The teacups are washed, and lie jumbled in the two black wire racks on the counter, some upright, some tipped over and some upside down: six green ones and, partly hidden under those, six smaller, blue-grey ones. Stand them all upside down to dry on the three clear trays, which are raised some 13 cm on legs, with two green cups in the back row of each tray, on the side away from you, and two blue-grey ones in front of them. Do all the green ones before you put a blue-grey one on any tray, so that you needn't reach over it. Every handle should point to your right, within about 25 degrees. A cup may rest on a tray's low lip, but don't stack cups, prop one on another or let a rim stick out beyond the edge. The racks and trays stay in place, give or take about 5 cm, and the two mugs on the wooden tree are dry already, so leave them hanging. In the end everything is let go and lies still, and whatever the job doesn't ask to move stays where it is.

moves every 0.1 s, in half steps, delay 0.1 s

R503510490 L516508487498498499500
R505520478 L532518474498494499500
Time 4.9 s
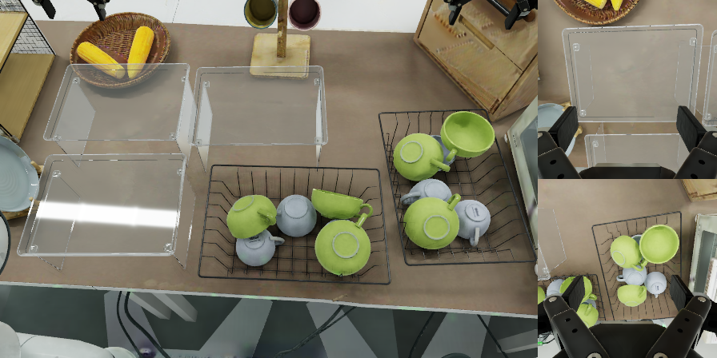C561 R584627390499600502599502487088e593586273 L410630405496600507600504495088e408586283

R511544452500500500460 L569538445494484495500
R517562429502500501460 L599552418491474492500
R526580399504500501460 L623562394486464489460
R532592379504500501466 L633566382485458487460
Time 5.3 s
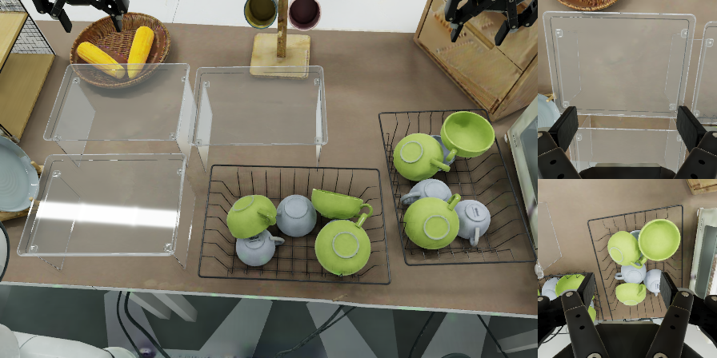C561 R584633386499600500599501486062e593585269 L419635400497600502600503502088e409586281

R536600362506504502482 L634570375482452488460
R536608353509508505489 L633572373480448489464
R536610353514522511500 L631572375479446491479
R534612355517536517500 L630572377478446492488
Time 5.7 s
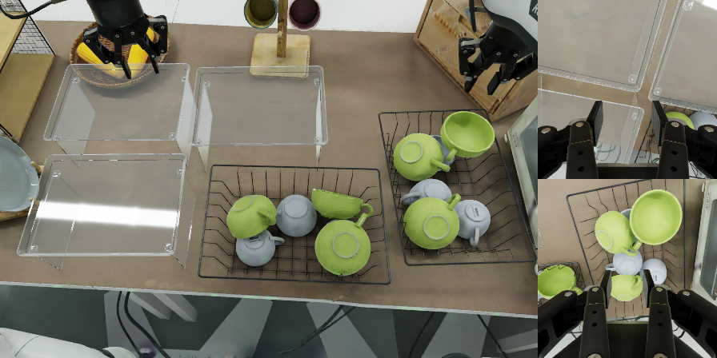C561 R589647371498600499599502483036e590582251 L440645384503600491597499524042e411584273

R532614358519550524500 L628572380477444494500
R528616362521562528500 L628574382477444494500
R518626375521568531500 L628574385477444497500
R509632385520570532500 L627576387476446498500
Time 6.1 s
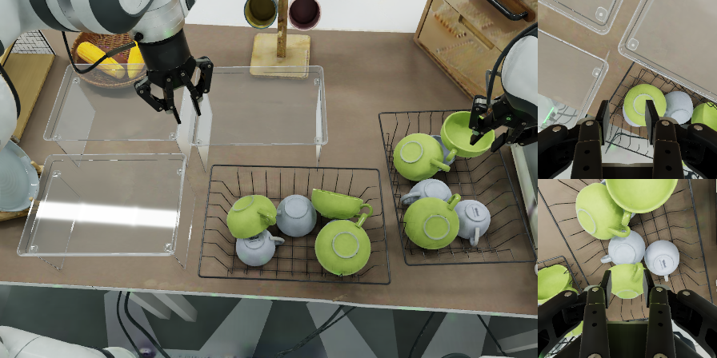C561 R593664353487599506591515462036e586584231 L460656366510597478588502548036e412584269

R498622423516552521500 L626576388477448499500
R493606458511534512500 L623576389476448501500
R490574484507520504500 L616580391480454502500
R489548501506512502500 L611584394483460502500
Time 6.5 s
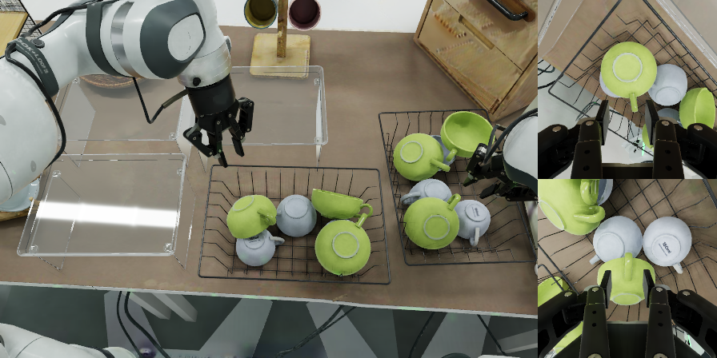C561 R593682341478596515578526444036e583588218 L480667350516593467574511566036e414584268

R488524508504508501500 L579586417492472501500
R490508510504506501500 L550586440497482500500
R491502508504504501500 L522566467503488500500
R491500508 L511548483503490500500
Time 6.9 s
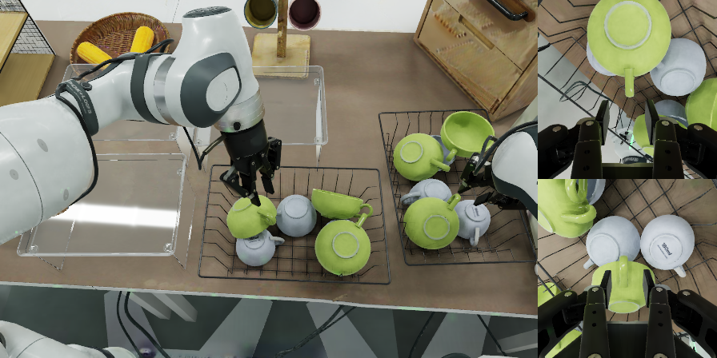C561 R593687341479596517577527442036e583588218 L492680337518591462566517573036e416584266

R492500506 L508526494504492498500
R492500506 L508512499504494498500
R492500506 L510506500504496498500
R492500506 L510502500504496498500
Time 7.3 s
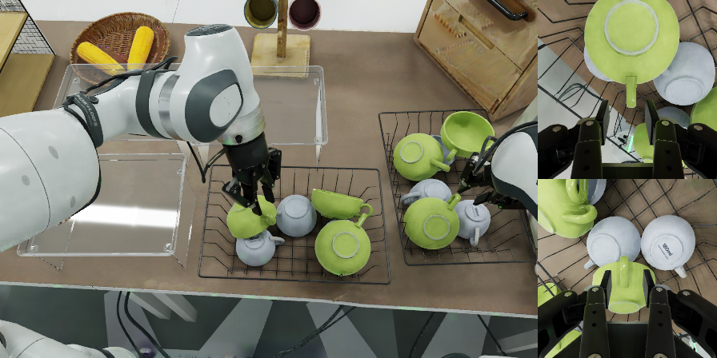C561 R593687341479596517577527442036e583588218 L492684335519591462565518574036e416584266

R493500505 L510502500504496498500
R496500502 L510502500504496498500
L510502500504496498500
L510502500504496498500
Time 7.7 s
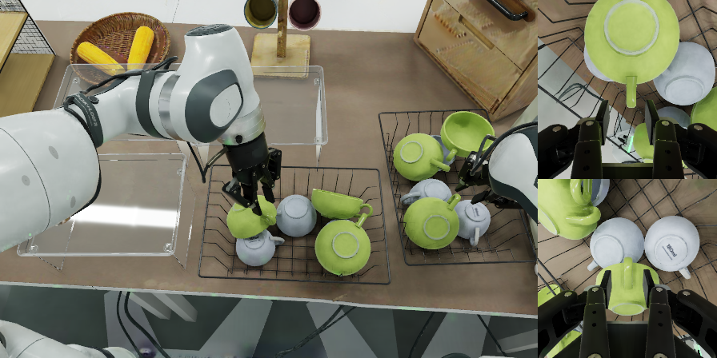C561 R592687342478596518576528442036e583588218 L492684335519591462565517574036e416584266

L507502498
L504502498
hold
hold
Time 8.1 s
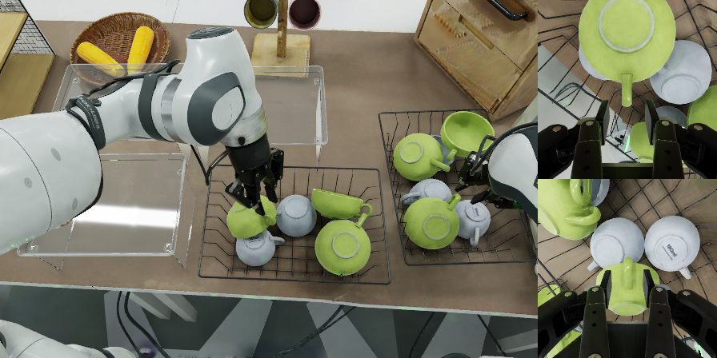C561 R592687342478596518576528442036e583588218 L493685335520591463564516575036e416584266

hold
L498498499
L497496497
L497496497
L497498497
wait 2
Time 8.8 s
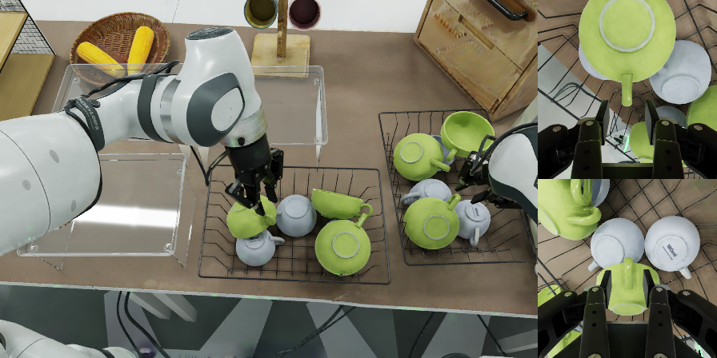C561 R592687342479596519576528442036e583588218 L493684335520591464564516576036e416584266

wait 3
R499510502 L503508497
R497522503 L505516494
R496534505 L509528489501500498500
R494546508 L510536485
R492548509 L510540485
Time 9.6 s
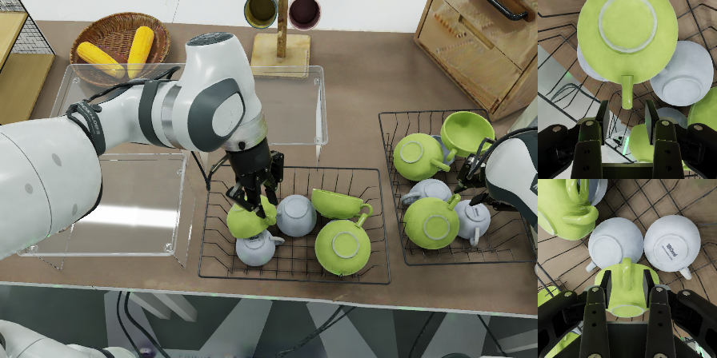C561 R592689342479596519576529441036e583588218 L494687334521591465563515576036e416584265

R493548512 L509538486
R493540512 L508532491
R494534513 L508526494
R495528512 L508522496
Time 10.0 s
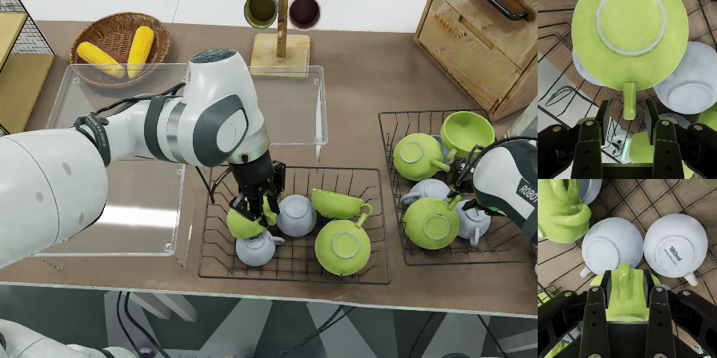C561 R591695342479596519575528440036e584587221 L495691332521591465563515577036e416584265

R495524512 L508520496
R497518510 L508516499
R498512509 L507512501
R499508507499496502464 L507508504500502497464
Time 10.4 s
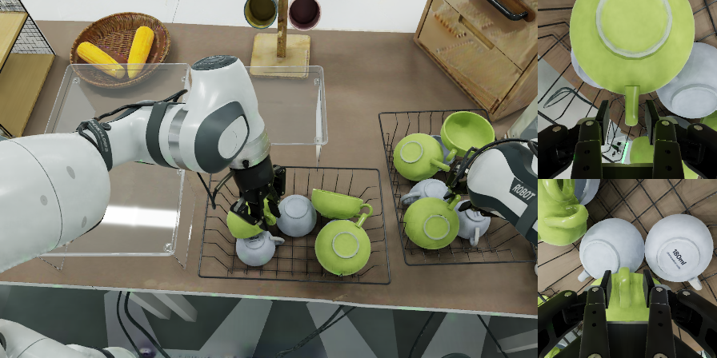C561 R590697343479596519575528440036e585586224 L495693331521592466562515577036e416584265

R501504506499496502464 L506504505500502497464
R501504506499496502465 L507504504498502499465
R501504506499496502482 L506504502498504499480
R501504506499494502488 L504504501498504499488
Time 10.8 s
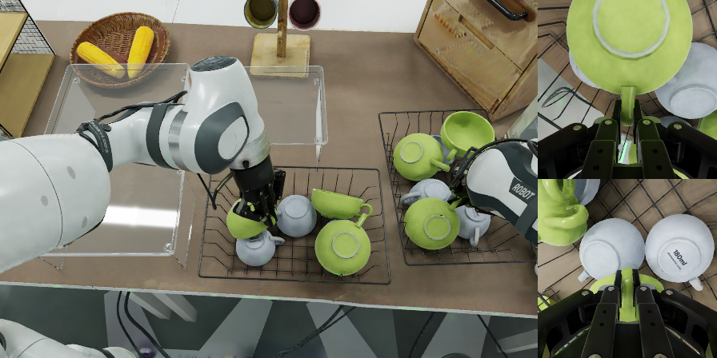C561 R590697343479596519575528440012e585586224 L495693331521592466562514577012e416584265

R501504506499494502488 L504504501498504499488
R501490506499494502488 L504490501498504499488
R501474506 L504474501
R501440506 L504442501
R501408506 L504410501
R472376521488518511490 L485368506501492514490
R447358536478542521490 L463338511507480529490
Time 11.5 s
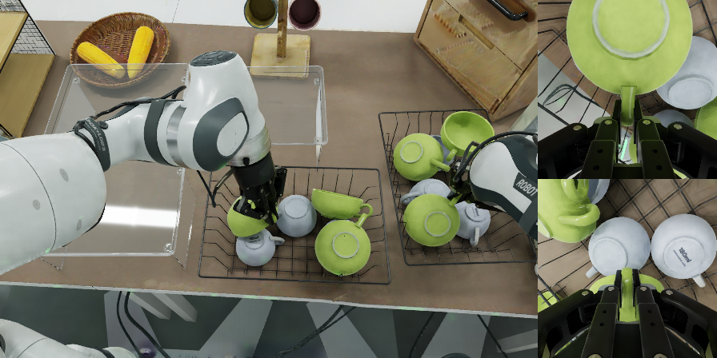C561 R588692344477596519575529440012e584587223 L496688331522592466562513577012e415584262

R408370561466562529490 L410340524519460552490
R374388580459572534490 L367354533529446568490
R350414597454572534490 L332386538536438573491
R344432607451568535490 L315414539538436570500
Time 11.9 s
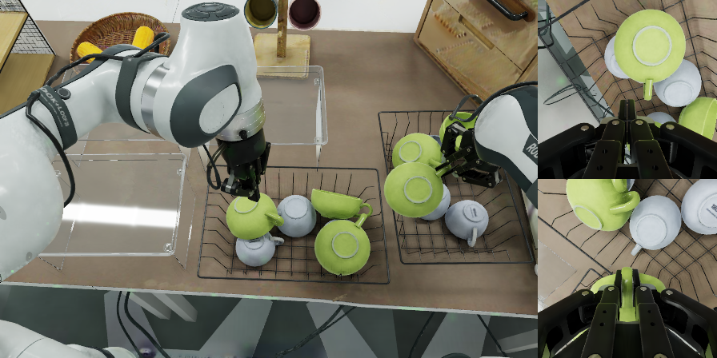C561 R575674351470594516550529418012e583586224 L485668334506598479542517589001e412584253

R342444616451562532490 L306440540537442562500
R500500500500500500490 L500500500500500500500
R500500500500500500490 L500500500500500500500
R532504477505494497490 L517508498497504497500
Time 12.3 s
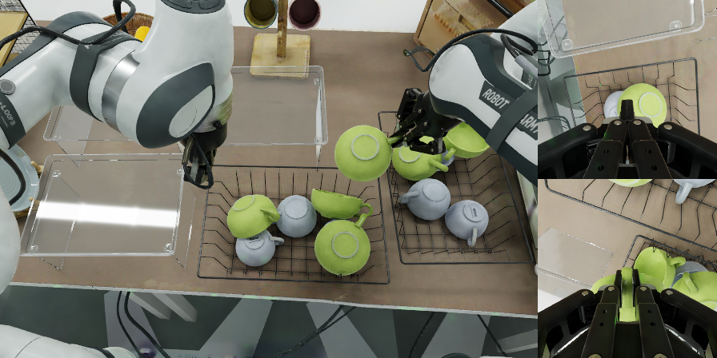C561 R556669361463593510526520406012e583583237 L469659338490599492520510597000e410585243

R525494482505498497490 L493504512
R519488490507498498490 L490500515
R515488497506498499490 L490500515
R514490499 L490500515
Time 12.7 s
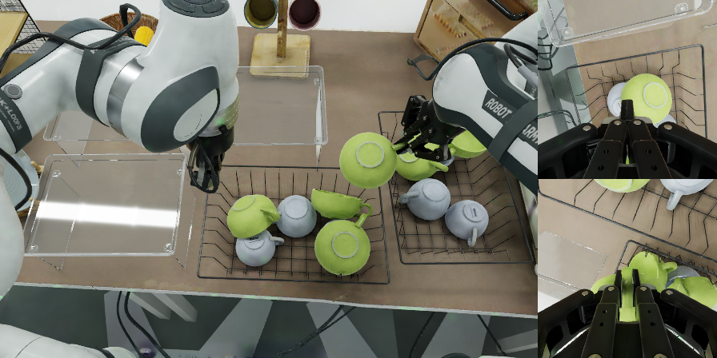C561 R558670359465593510527521406012e583584235 L471660336491599491521510597000e410585243

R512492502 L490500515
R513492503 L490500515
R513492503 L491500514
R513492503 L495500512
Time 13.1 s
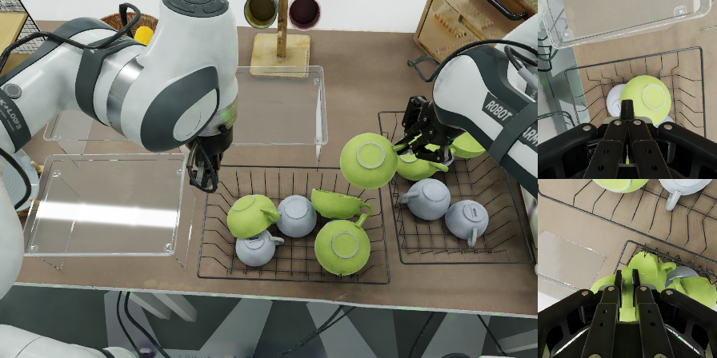C561 R558670358465593510527521406012e583584234 L470660337490599492521510597000e410585243

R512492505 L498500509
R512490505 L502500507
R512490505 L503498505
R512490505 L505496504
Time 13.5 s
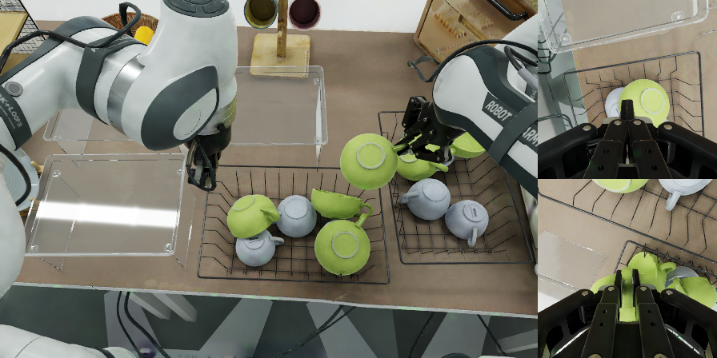C561 R558670358465593510527521406012e583584234 L469660338490599492521510597000e410585243

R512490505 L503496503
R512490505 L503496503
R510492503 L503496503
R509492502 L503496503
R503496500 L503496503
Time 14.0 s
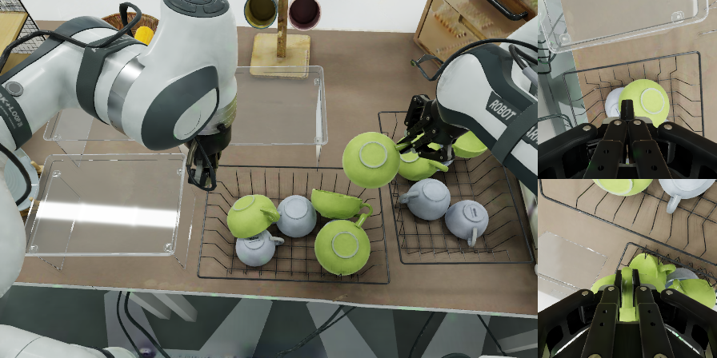C561 R559669359465593511528522407012e582584234 L469660338489599492521510597000e410585243

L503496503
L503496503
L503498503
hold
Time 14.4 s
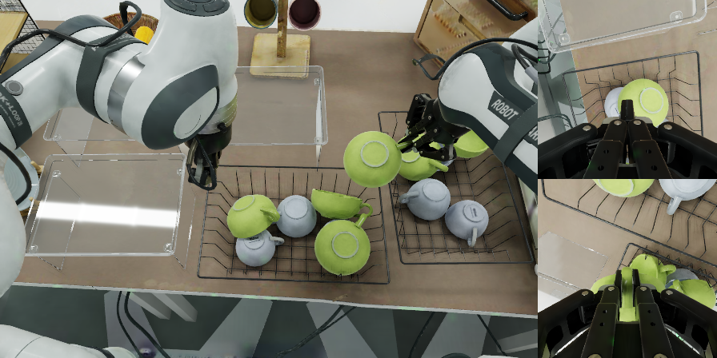C561 R559669359465593512528522407012e582584233 L469660338490599492521510597000e410585244

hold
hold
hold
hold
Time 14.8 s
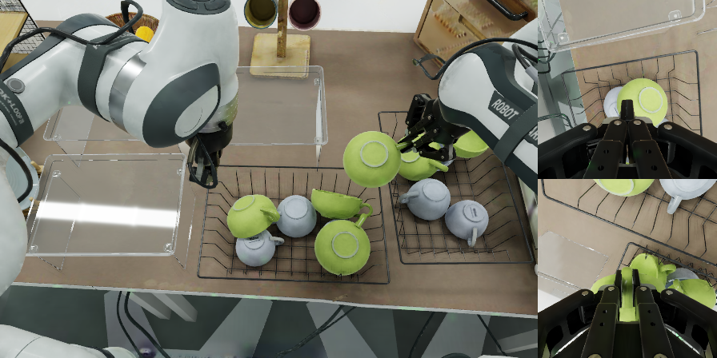C561 R559669359464593512528523407012e582584233 L469660338489599492521510597000e410585244

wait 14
R480498512497502500490 L504504501495514496500
R460494527496504502490 L509508502492528494500
R416486555489514507490 L516516506486560486500
R379476584483524512490 L524520509482584478500
R349470611474530515490 L530524511477604468536
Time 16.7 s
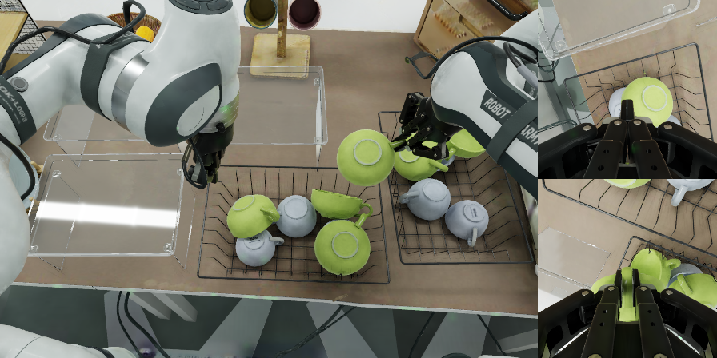C561 R554668360464593511526521406012e582584236 L470661339489599491536513592000e410585246

R332466631469534519490 L535526514476614460536
R326468642468536520490 L540528515478618454535
R327470647466536519490 L541528516481620451523
R325474649470530514490 L541526516486620447511
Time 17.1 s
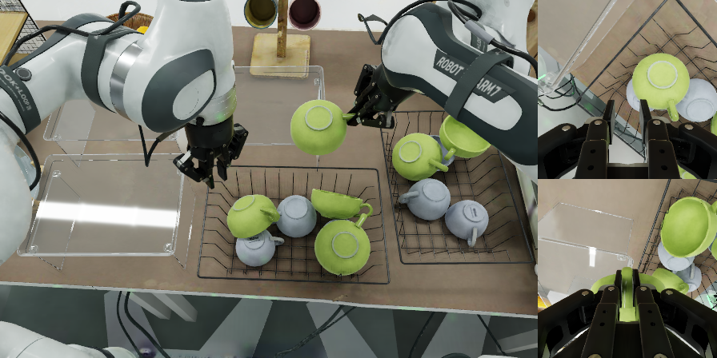C561 R532662373458591506510511401012e584583253 L472664340497598482581513558031e410584251

R323478649474524512490 L541524516489618444500
R320488650482516509490 L541522516493616442500
R318498648486512507490 L541522516496614439500
R326528642491508505490 L541522516498612436500
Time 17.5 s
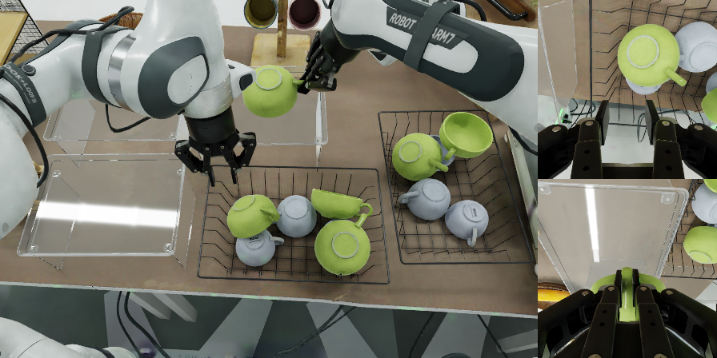C561 R508658389455589502501503400012e586589278 L475667341506596473600494502036e409583257

R334554635491508505490 L541524516502612434500
R382584602492506504490 L539524516505610431500
R427604572492506501490 L540524515508608431500
R463592548493506499490 L540522515512604429500
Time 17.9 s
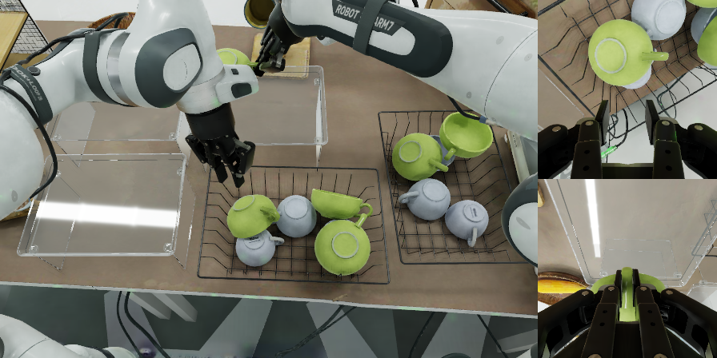C561 R488664403453588500500501400012e582601299 L478670342517592465580467450036e410583263

R481566536497508500490 L540522515513604428500
R481536529501508498490 L540522512517602426500
R481518523504508498490 L538522511518600424500
R482512519504506498490 L538522508521598421500
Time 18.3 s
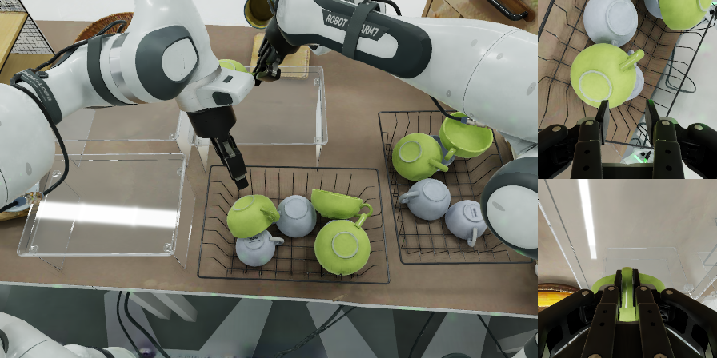C561 R487672406452588497500497400012e580606305 L481674344527587459530452417036e411584268

R482514519504506498490 L539522506524596421500
R483516517504506498490 L543528499524590424500
R483516517504506498490 L546534491524586427500
R483516517504506498490 L549546478518558447500
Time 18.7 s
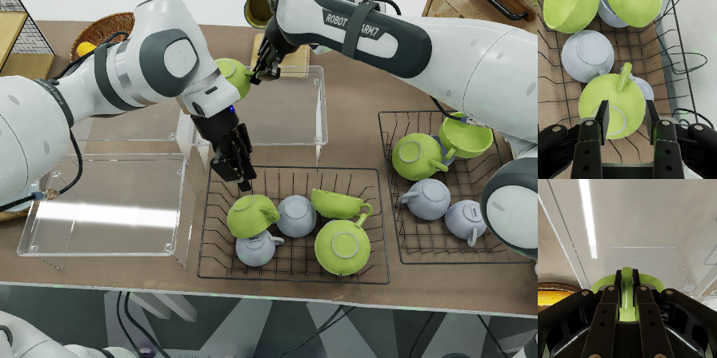C561 R487672406452588498500497400012e580607305 L486677345536581453471462412036e413584273

R483516517503506497490 L548556467510534466500
R483516517503506497490 L540552468505514481500
R483516514501506498490 L531544471505506488500
R484514516501506498490 L520530482505500491500
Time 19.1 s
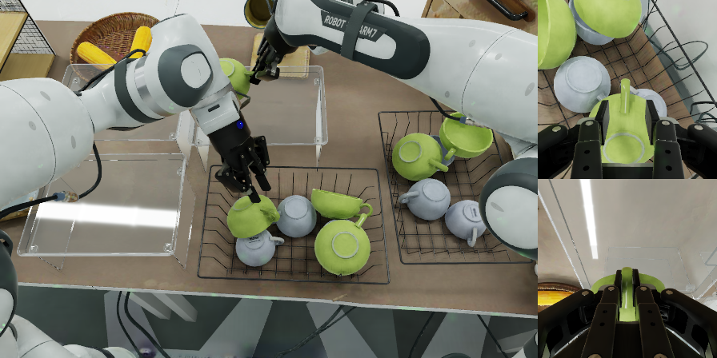C561 R486672407453588499500498400012e580607305 L491684341538577449449471419036e416585277

R487514515501506498490 L513518490504498493500
R487514515501506498490 L509512495504496493500
R487514515501506498490 L508510496504496493500
R487514515500506500490 L508510496504496493500
R487514515500506500490 L508510496504496493500
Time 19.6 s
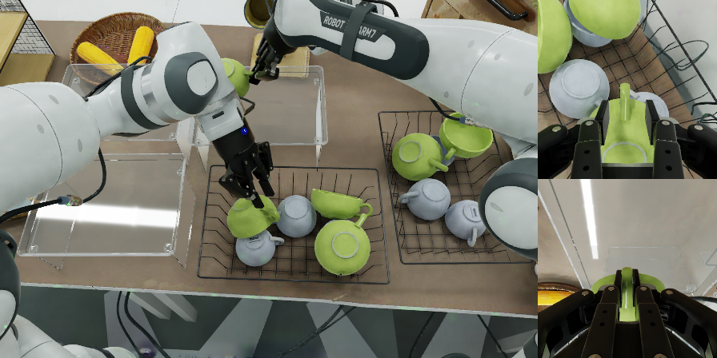C561 R486672407453588499499498400012e580607305 L493686340538577448448472420036e416585277

R487512513 L508510496504496493500
R488510511 L505508497504498493500
R491506511 L502504494
R492506509 L498498496
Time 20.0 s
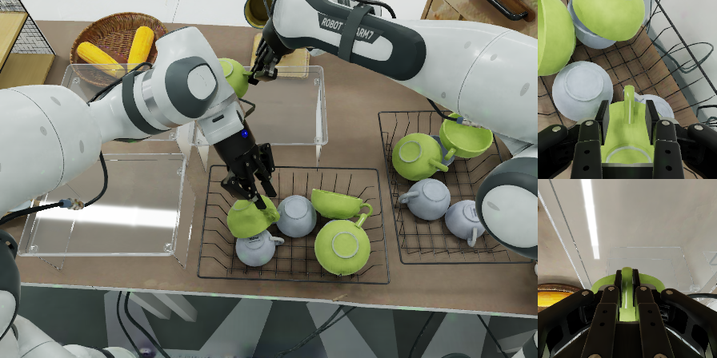C561 R485673408452588499498498400012e579607305 L494687340541576449448474419036e417585277

R495504506 L497494497
R499502504 L497494497
L498494499
L498494499
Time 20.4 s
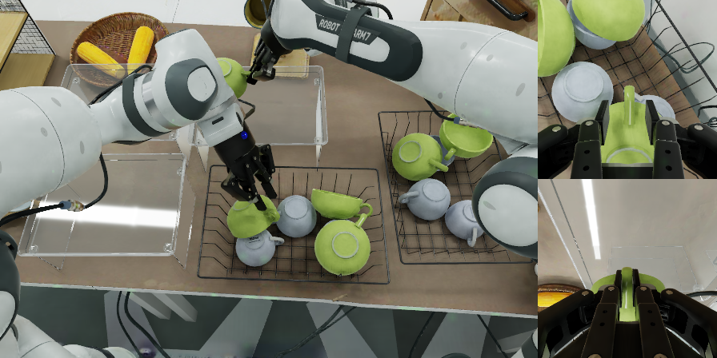C561 R485674408452588500497498400012e579608306 L494688339541576449448474419036e416585277

L498494499
L497494497
R499512502 L501502493
R500520503 L504510485
R500530503 L509522479
R502536501499500502490 L513528475503502500500
R503534500 L514530473
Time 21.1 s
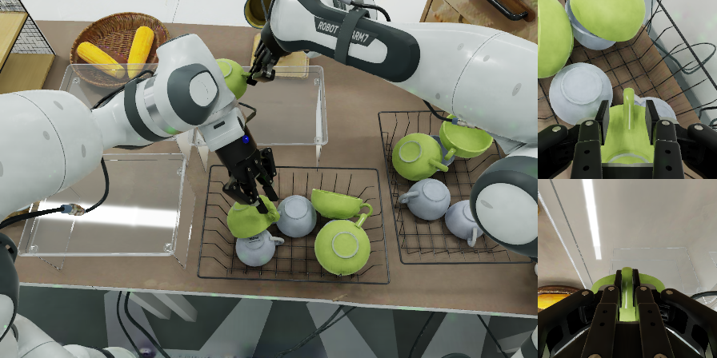C561 R484676409452588500497498400012e579609307 L495690338541576450448475419036e417585276

R504532495 L516528474
R504522493 L514522480
R505516491 L511518486
R505510491 L509514489
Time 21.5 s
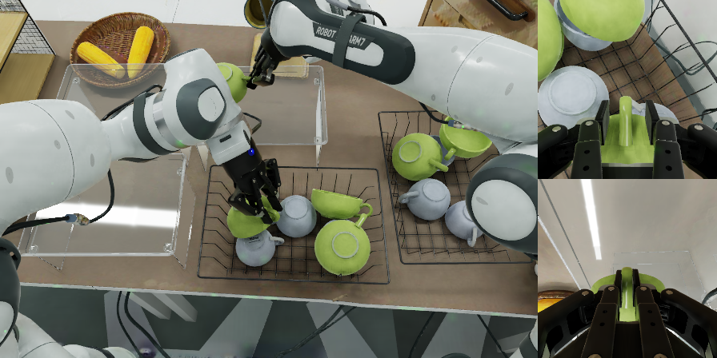C561 R484680410452588500496497400012e578611308 L497694334541576450447475419036e417585276

R506510492 L509512492
R506508492502498501518 L508508494
R506508492502498501518 L507506495
R508508491502498501518 L504502498
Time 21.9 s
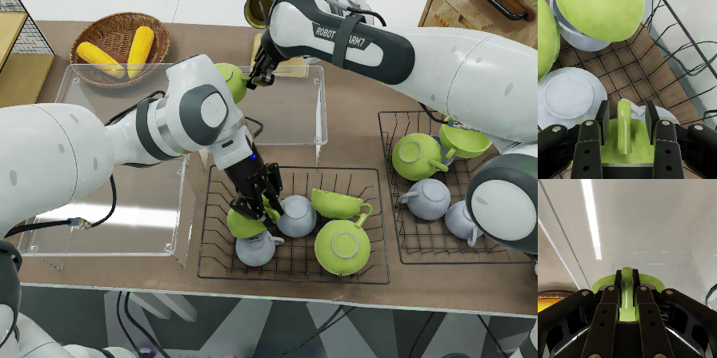C561 R484680410452588500496498400016e578611308 L497695333541576450447475419036e417585276

R507510488500498500509 L504502501
R507512485 L504500501
R508512484 L504500501
R508512484 L504500501
R508512484 L504500501
R508512484 L504500501
R508512484
R507510485
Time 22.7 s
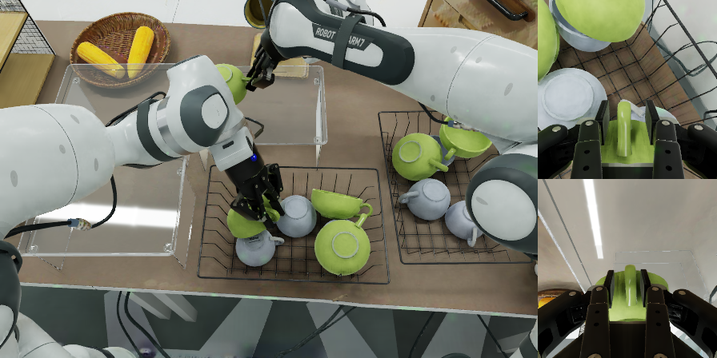C561 R484680410452587501495498400030e578611308 L498696333541576450447476419036e417585276

R507506488 L502500501500500500464
R508500491 L500498503500500500464
R514482493 L497498503500500500464
R519468492 L497498503500500500480
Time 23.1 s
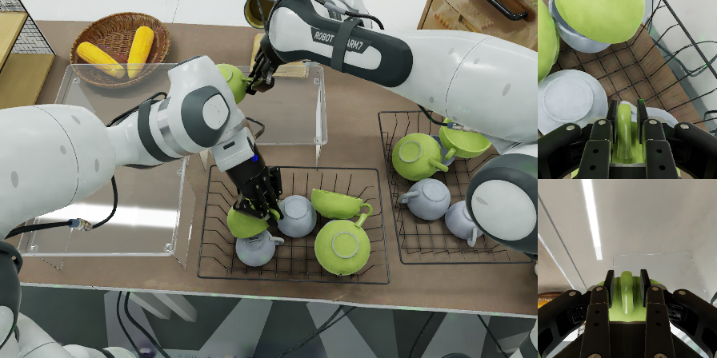C561 R484682410452588500495498400030e579610308 L498696333541577450447476419016e418585276

R530438491 L497498503498500499489
R540416489500494500500 L497498503498500499489
R572410450503474497500 L497484503498500499489
R600410416505456494500 L497468503
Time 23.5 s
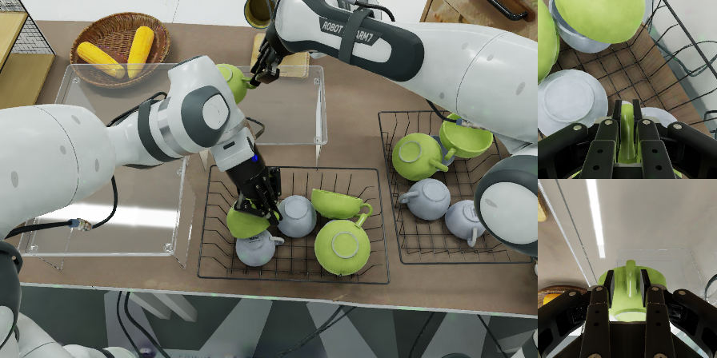C561 R487674410451587502496500400030e581607305 L498696333541577450447476419012e417585276

R620432379506444492500 L497436503
R632454355508440491500 L497402503
R636478338508440491500 L478360505505490512490
R635494329508440491500 L454330506511482527490
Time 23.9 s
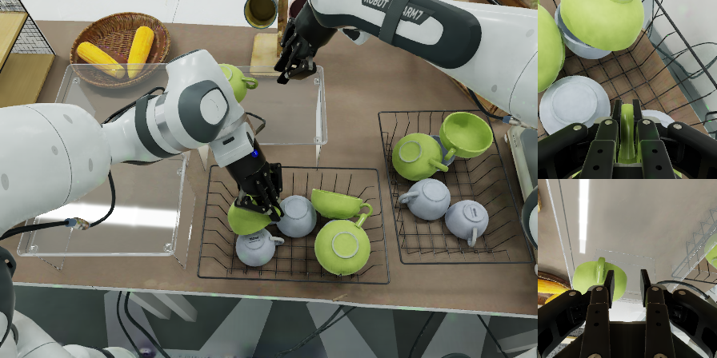C561 R503663398453588494521505402030e587597294 L499690334542577451447478418012e416585273

R634504325506442492500 L402332512525468549490
R632510324508442494500 L361344515534458562490
R628514323508444496500 L324376518542450566490
R624516325508444496500 L306402519544446562490
